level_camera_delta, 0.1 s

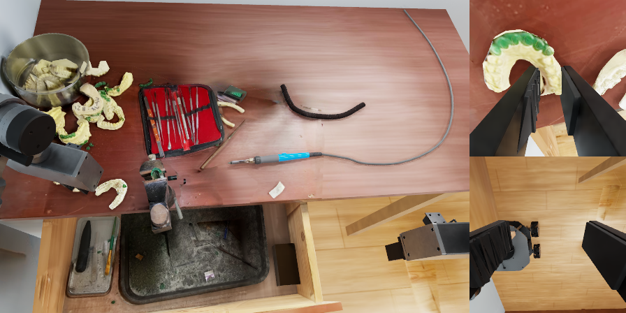R 390 567 80, 0 100 1, 100 0 5, 72. L -264 610 210, 1 100 4, 97 0 -24, 19. Camera 623, 8 90 42, 100 -9 0

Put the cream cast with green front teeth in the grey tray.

L499480497500500500496
